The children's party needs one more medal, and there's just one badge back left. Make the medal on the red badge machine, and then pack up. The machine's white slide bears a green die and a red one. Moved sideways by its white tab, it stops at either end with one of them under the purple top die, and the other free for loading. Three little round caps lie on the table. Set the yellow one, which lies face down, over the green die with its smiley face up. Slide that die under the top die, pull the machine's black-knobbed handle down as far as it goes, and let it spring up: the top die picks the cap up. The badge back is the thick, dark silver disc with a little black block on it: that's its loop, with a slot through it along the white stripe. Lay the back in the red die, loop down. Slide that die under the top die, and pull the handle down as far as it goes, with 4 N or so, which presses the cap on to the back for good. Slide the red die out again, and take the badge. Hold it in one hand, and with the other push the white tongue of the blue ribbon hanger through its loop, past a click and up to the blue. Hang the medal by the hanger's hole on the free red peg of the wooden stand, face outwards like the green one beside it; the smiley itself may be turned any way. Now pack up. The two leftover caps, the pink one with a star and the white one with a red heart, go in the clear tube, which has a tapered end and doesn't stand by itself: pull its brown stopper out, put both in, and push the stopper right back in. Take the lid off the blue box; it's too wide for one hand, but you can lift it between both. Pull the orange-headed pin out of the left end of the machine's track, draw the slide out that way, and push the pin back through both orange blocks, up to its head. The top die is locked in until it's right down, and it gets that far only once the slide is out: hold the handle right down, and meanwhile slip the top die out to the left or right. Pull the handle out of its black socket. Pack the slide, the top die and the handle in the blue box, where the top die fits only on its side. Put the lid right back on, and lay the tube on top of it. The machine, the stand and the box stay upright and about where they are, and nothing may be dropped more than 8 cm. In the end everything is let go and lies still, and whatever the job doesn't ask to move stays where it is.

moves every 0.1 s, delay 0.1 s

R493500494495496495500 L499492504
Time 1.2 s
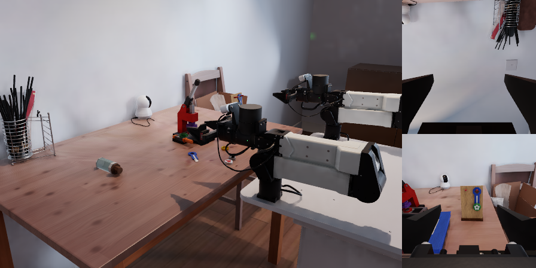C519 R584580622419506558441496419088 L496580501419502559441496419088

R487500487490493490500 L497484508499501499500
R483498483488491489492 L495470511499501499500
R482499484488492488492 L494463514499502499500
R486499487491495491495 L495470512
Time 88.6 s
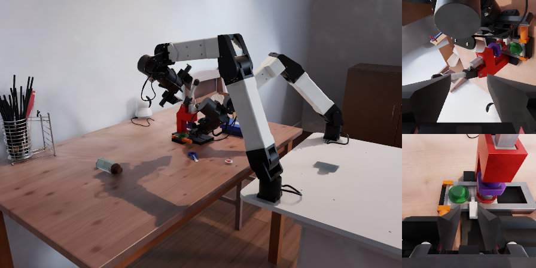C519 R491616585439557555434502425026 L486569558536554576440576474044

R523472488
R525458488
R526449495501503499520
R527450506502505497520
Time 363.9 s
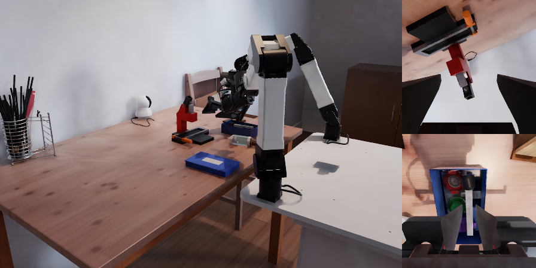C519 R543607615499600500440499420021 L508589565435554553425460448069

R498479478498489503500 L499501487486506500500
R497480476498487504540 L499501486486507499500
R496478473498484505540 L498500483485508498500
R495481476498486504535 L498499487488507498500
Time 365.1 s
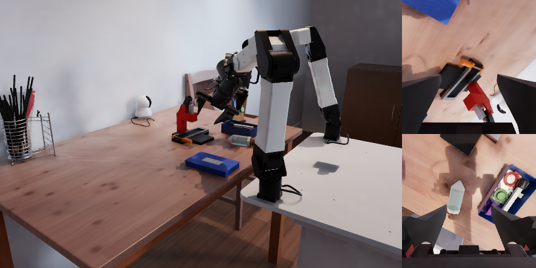C519 R538589587484598490492489401069 L504588545457583535411454498069

R491492464498479508500 L500502473487516489500
R491494463498479509500 L500502473489517488500
R491497464497479509500 L501503472490517487500
R491500464497479509500 L502505471493517485500
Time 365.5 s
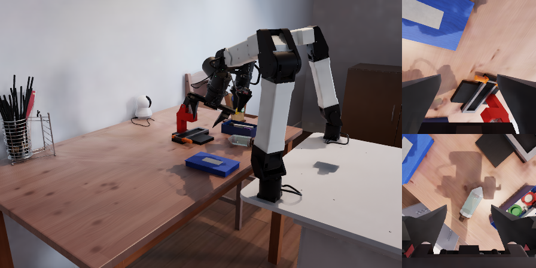C519 R536588576480597485515488402069 L502589536472592529407466517069

R491502464497479510500 L502507471495517484500
R491505463498479510500 L502510471498518484500
R490507462498478510500 L502512472501518483500
R490510462497478510500 L503516471505517483500
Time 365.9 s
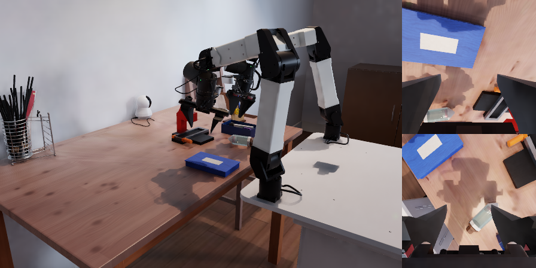C519 R533591562474594477544490411069 L500592523497596527408487537069

R490514462497479509500 L504520471508517483500
R490516464497480509500 L504523473511515485500
R490517465497481509500 L504524476513513487500
R493512473497486507500 L504517485511510490500
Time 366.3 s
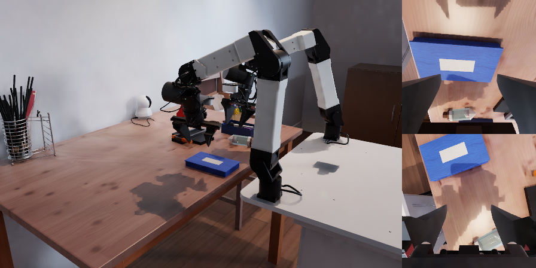C519 R530598550472591469565494424069 L499602511520592535414500550069

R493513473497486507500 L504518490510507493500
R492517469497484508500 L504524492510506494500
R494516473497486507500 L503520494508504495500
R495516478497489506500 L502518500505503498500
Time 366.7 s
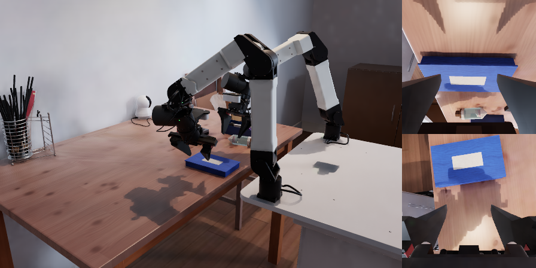C519 R528604542472589464575497434069 L499610507528587541417501555069

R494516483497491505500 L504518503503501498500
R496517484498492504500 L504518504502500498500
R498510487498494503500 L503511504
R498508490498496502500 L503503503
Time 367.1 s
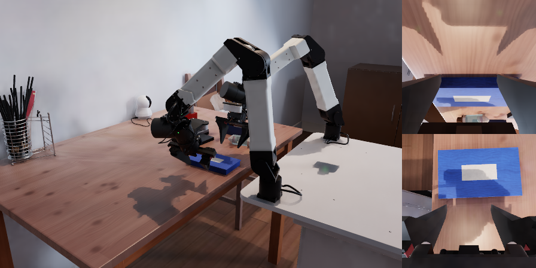C519 R526611538471587461581501441069 L499617506528586542417500556069

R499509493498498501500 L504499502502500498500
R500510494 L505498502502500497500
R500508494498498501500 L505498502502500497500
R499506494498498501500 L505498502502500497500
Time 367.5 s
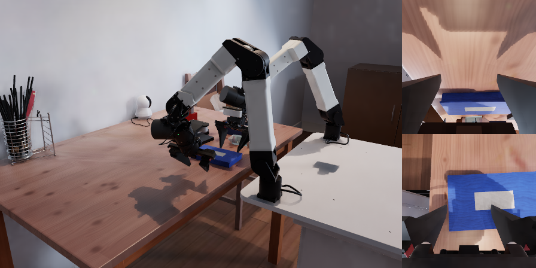C519 R526615537471587461581501442069 L499618507528586542417499556069

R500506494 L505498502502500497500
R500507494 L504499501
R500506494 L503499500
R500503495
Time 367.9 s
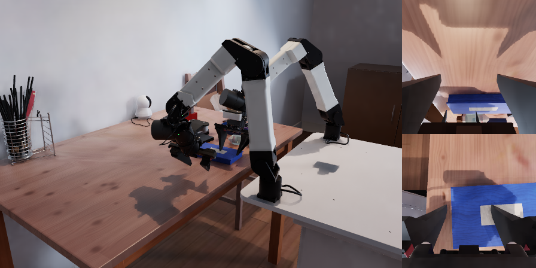C519 R526617537471587461581501442069 L500617507530585543417500556069

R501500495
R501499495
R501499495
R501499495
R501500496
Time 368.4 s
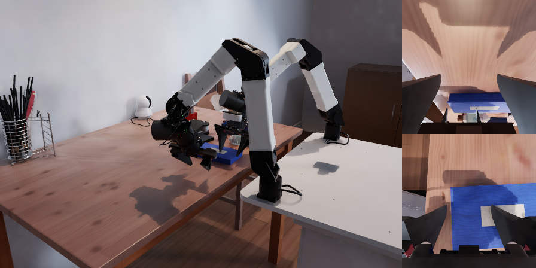C519 R526618536471587460582501442069 L500617507530585543418500557069

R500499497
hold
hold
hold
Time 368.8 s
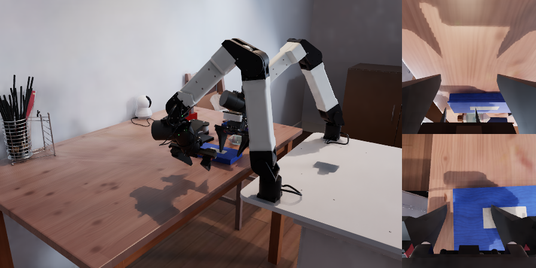C519 R526617535471586459582501443069 L500617507530585543418500557069

hold
R500493501
R501487501
R503478512
R503472522500499500500
R502477523
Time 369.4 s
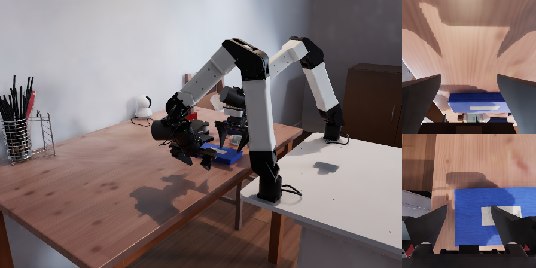C519 R526612537471586458583501444069 L500617507530585543418500557069

R504487528500498499500 L502500509
R505493533 L504500517499499500500
R504494536500498499500 L504500520
R504503531 L505500526500497501500
